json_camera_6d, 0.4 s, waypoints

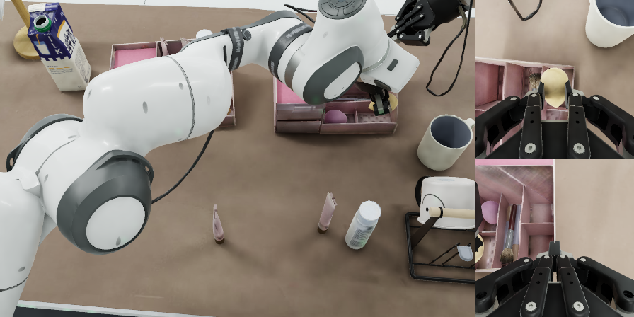R 323 -254 996, -61 38 69, 3 -87 50, 3. L 301 -118 959, 44 32 84, 4 92 -38, 29. Camera 863, -4 -50 -86
{"right": {"position": [0.323, -0.254, 0.996], "rotation": [-0.791, -0.327, -0.517, 0.031, -0.865, 0.501], "gripper": 0.003}, "left": {"position": [0.301, -0.118, 0.959], "rotation": [0.897, -0.203, -0.393, 0.044, 0.925, -0.378], "gripper": 0.029}}

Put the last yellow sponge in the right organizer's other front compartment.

{"right": {"position": [0.323, -0.254, 0.996], "rotation": [-0.791, -0.327, -0.517, 0.031, -0.865, 0.500], "gripper": 0.000}, "left": {"position": [0.301, -0.107, 0.979], "rotation": [0.898, -0.204, -0.391, 0.046, 0.925, -0.378], "gripper": 0.005}}
